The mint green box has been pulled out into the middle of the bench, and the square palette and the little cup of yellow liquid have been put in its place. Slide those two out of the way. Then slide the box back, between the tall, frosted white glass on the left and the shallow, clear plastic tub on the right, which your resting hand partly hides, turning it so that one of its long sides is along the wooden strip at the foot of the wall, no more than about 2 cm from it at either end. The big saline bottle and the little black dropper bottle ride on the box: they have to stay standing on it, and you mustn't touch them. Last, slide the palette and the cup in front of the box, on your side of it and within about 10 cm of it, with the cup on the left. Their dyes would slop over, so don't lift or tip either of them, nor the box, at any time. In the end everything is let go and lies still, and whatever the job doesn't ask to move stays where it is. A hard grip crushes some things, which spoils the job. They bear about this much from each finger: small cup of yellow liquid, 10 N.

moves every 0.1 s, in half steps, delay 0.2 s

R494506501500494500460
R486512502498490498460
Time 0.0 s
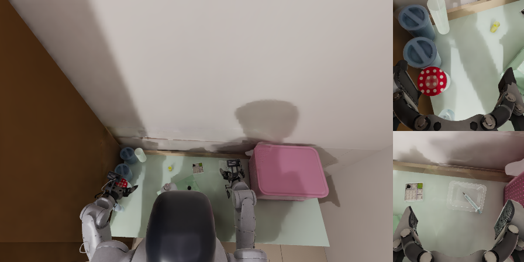C560 R555775348492556582600502509121e560772225 L409771328528558577594499466121e409760207

R476526503496480497460
R464534504496472499460
R462538505496468497470
R460540505494466497484
R461540507494466497500
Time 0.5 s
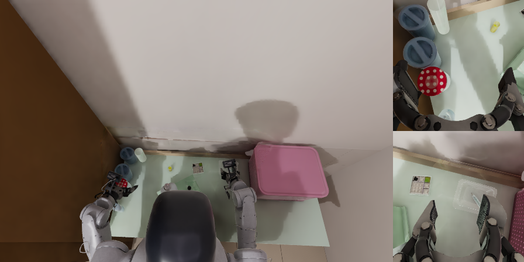C560 R549780349479558579597501526058e563771226 L409771328528558577594499466121e409760207

R461540507496468497500
R461540507495468495500
R458542505493466495500
R459540507496466497500
R461538507496466497500
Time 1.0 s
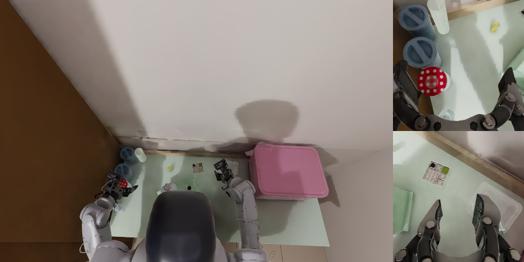C560 R537790350458562566584500554048e569770232 L409771328528558577594499466121e409760207

R461540507494466497500
R461538509494466497500
R461538509496466497500
R459538509496468497500
R459540507494468497500e522474564
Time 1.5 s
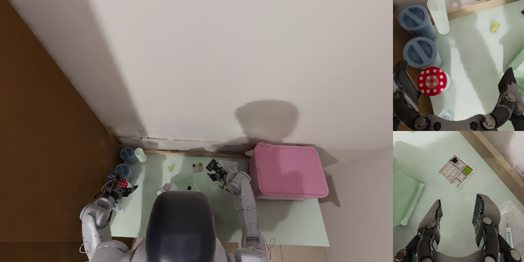C560 R525800351441566546563502578048e572768244 L409771328528558577594499466121e409760207

R455536508494466497500e523468570
R468540506495466493500
R471532508498472496500
R473522507498480498500e502474548
R474518505496484499500e512468547
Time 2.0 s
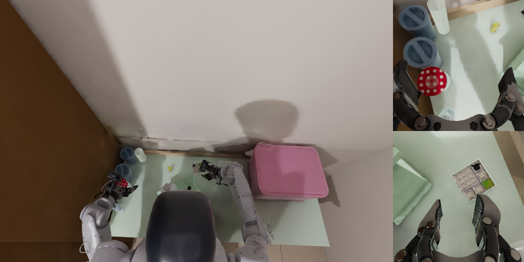C560 R515810352432570524537504593048e574762259 L409771328528558577594499466121e409760207

R489520505498484496500
R493518505498486496500
R495514505498490496500
R494510503500492496500
R498508502500494498500
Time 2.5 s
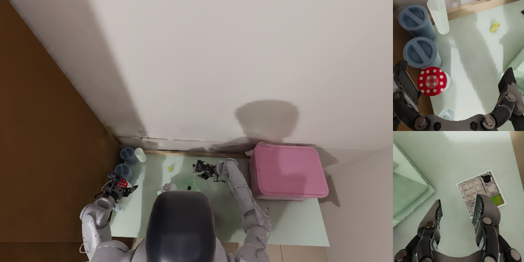C560 R508815353430570512523506597048e575755270 L409771328528558577594499466121e409760207

R498510502500494498500e509474525
R498512502500492498500e506468532
R498512502500492496500
R502506504500496496500
Re499488510
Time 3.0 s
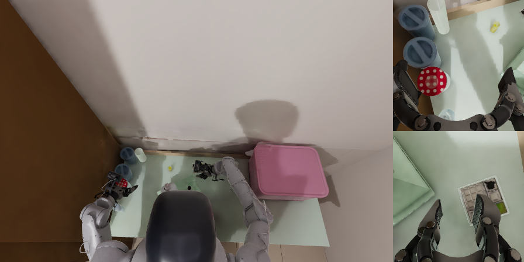C560 R506817353430571507517506598048e576749276 L409771328528558577594499466121e409760207

Re503490508
R504502501
R504502501
hold
hold
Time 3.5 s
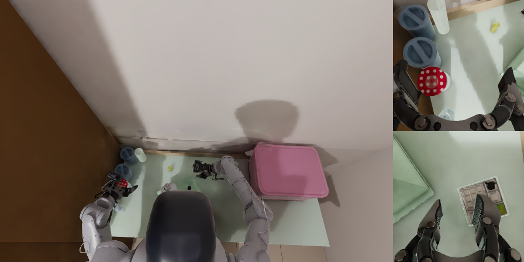C560 R506817353430571506515506599048e576747278 L409771328528558577594499466121e409760207

R504506501
R506512501
R504516501
R498512500e500482516
R498510500e502478518
R508514501
R508516501
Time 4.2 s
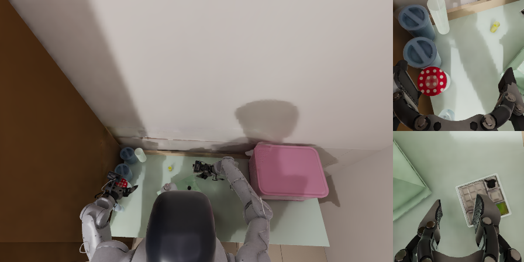C560 R506820353429571506516507599048e576746279 L409771328528558577594499466121e409760207

R502512500
R496508499e496486515
R496508499e498482516
R504510500
R504510501
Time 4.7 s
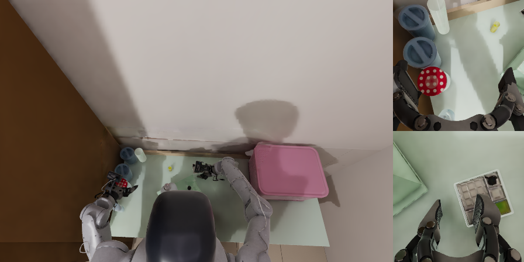C560 R507822354430571506516507599048e575744281 L409771328528558577594499466121e409760207

R500500500
R500500500500500500500
hold
hold
hold
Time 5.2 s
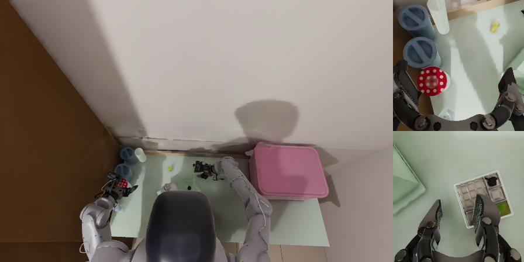C560 R507823354430571507516506599048e575743282 L409771328528558577594499466121e409760207

hold
R500506498 L511508507498504502460
R500510498498500498500 L522518513494506503460
R501510494498502498500 L539530523491510505460
R503510490498506498500 L550538530491514507460
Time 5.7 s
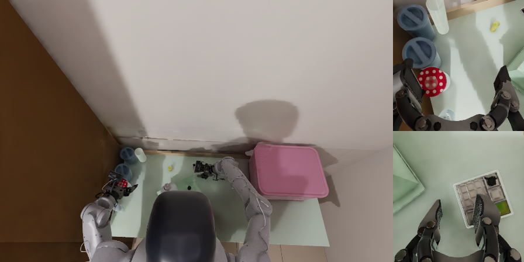C560 R507823355429570507516506599048e575743282 L410772329528559576594500465099e409760209

R506508487e522490497 L546532529493514505470
R511508478498508498500e535488490 L546534527491514505484
R519510473499512494500 L548538530489514507500
R519510471500512496500 L550538532489514507500
R518510468498514498500 L550536532489516507500
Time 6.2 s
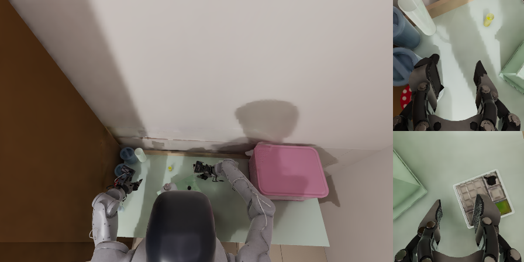C560 R507823353430570512523507597048e580742281 L421781336532567567589502455048e406763218

R522510465498518498500 L553538534489516507500
R524510463498518498500 L550538532491514507500
R523508461498518498500 L552538532491514507500
R523510459498520498500 L552540532489516507500e490498564
R521510461498518500500 L552536532489516507500e490494564
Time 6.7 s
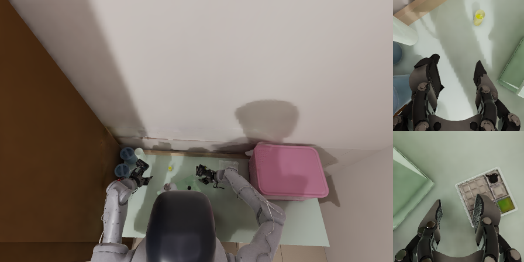C560 R511823347433571523538506592048e590742272 L433791343535575556583503444048e405765233

R523508459496518500500 L548538530489514507500
R525510459496520499500 L550538532489514507500
R523510459498518498500 L550538530489514507500
R525510455498518498500 L552536532491516507500
R528510452496522499500 L555538534489516507500e515486571
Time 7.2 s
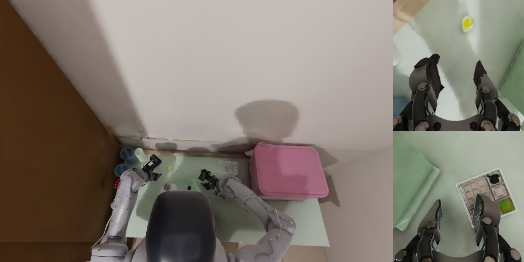C560 R516823340438570534554506584048e598742262 L446801351536583543575501434048e406764248

R525510457496518499500 L546532529491512505500e510484561
R525510455496516499500 L533522522493510505500
R527510454496518499500 L524520517495508505500
R520510463496512499500 L518510512496504502500
R515510472498508500500 L508504503
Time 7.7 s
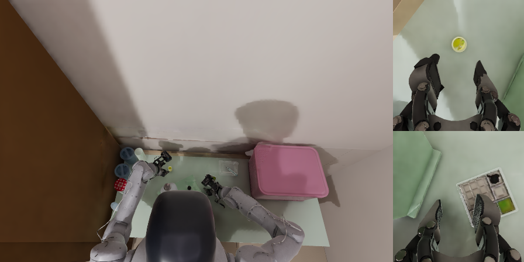C560 R522823332445570545567506574048e604740254 L456810357536588532567500426048e410762262

R515510474498508500500
R510500481496506499500 Le486494504
R505492489 Le484494504
R502488498
R500488504
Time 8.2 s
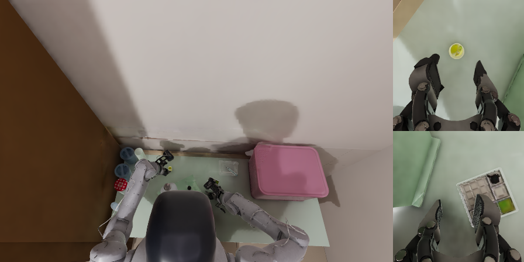C560 R525823327448571548572507569048e607739249 L458811358536588531567499425048e411761265

R499486506
R499486504
R499484506
R499484506 Le484494504
R497482506 Le482492504
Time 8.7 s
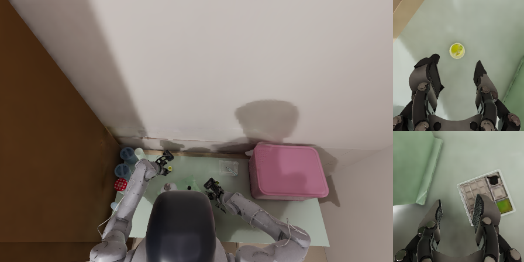C560 R525821327448572547572508569048e608738249 L458810358536588531566499425048e410760265

R499486506
R499492506
R500496504
R500496502
R500496502
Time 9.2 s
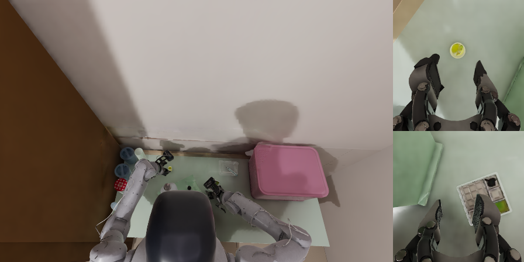C560 R524819327448572547572507568048e608737249 L458811358536588531566499425048e408759265

R498496502
R498498502
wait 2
L505514505500500500494
L511528511502500500494
L515536508
L517534506
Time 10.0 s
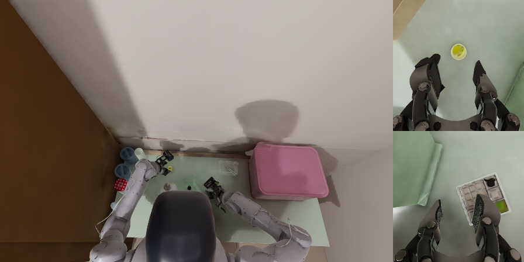C560 R524818327448571547573507568048e608737249 L458812359535588531567500426044e408759266

L513528506
L511520505
L508514503
L508512503
L508512503
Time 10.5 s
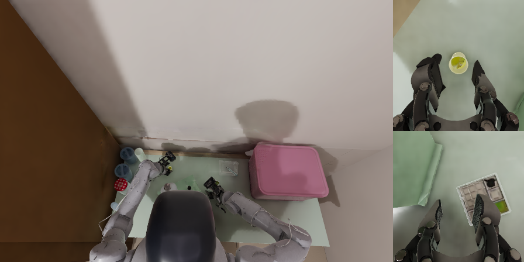C560 R524818327448571547573507568048e608737249 L461819361535588532567500426042e411759268

L508512503
L508510503
L506510501
L506508501
L504504500
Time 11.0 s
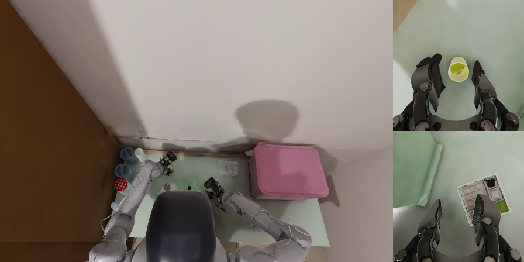C560 R524818327448571547573507568048e608737249 L462822362535588532567500426042e412759269

L506500499
L504498500
L504498500
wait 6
L500500500500500500495
L500500500500500500495
L500500500500500500495
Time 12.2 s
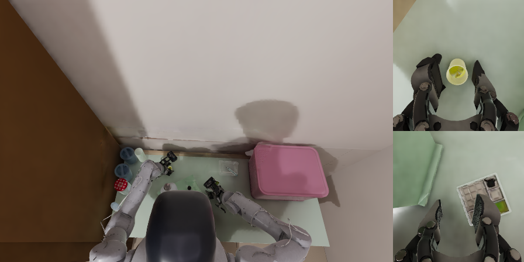C560 R524818327448571547573507568048e608737249 L462823362536588531567500425041e413759269

L500500500500500500495
L500500500500500500495
L500500500500500500495
L500500500500500500495
L500500500500500500495
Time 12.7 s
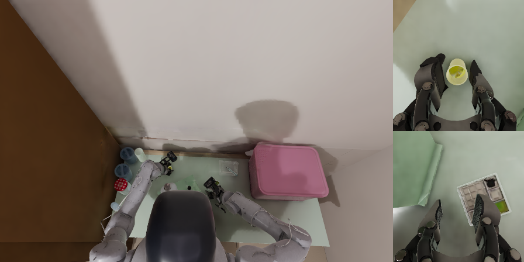C560 R524818327448571547573507568048e608737249 L462823362536588531566500425033e413759269

L500500500500500500495
L500500500500500500495
hold
hold
hold
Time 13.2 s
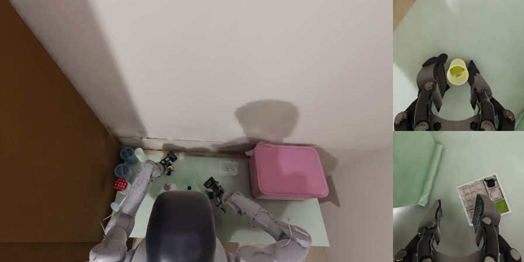C560 R524818327448571547573507568048e608737249 L462823362536588531566500425027e413759269

L500500500500500500508
hold
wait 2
R504496485499502504500 L490500499500498500500
R510494470499506506500 L480500499500494500500
R515494446495512511500 L461502495498488500500
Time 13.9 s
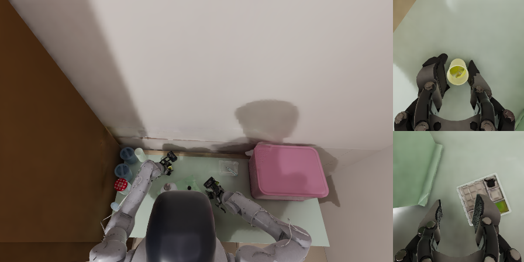C560 R524818327448571547573508568048e609736248 L462823362536588531566500425027e412759269

R513492430494514515500 L451504492498484500500
R512496432494512513500 L455504492500484500500
R496498432494512513500 L454504484500484500500
R479498428494514515500 L446504474500482500500
R468498423492514517500 L442504473498480500500
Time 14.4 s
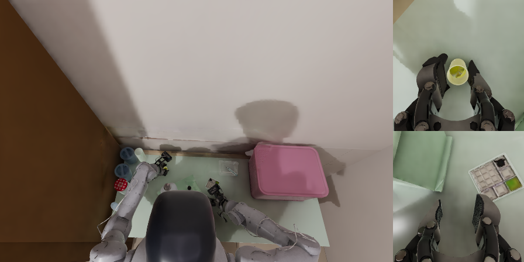C560 R526815315445566552578518560048e613732241 L454823361532588535574500433027e409760264

R456502437492514513500 L447504466498482500500
R443504451493512511500 L451502464500482500500
R428500455496510513500 L450504458500482502500
R452500468497506508500e482534486 L468504472498488500500
R448502472497504508500e478538485 L472504469498490500500
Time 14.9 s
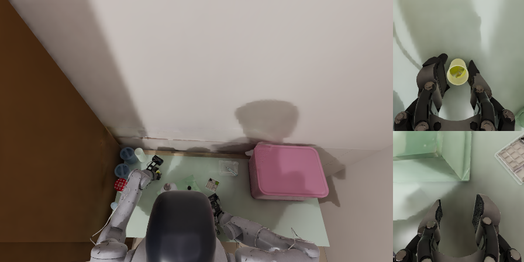C560 R516814302445561557583529548048e612735236 L442823354526588540584500446027e403762253

R441502477499508508500 L467502464500486500500
R424502471497510510500 L460506453500484500500
R449504478497506506500 L474504467500490500500
R449504478499504506500 L473502463498490502500
R441504477499508506500 L468502452498486502500
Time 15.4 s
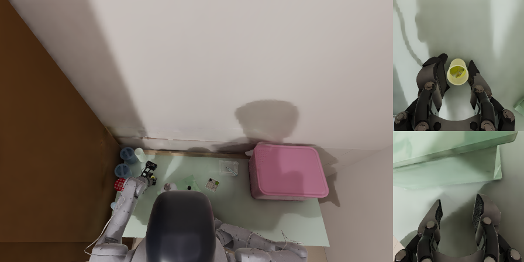C560 R502814297445558560584535542048e605746234 L434823345522588542590499456027e400763242

R432502470497508508500 L465504448500488500500
R447502478497504506500 L467504444500488500500
R464504484499502504500 L467504442498486500500e500494434
R474502489500502504500e478520483 L473504445498488500500e502492439
R485504490e486512484 L486502469500492500500
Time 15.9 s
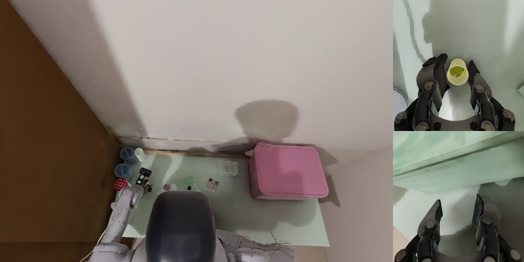C560 R490815293446556563584540537048e597755233 L427823334517588544594499466027e397761230

R495504493 L489502475500494500500
L488502471500494500500
L488502469500494500500
L489502475
L490502481498496500500
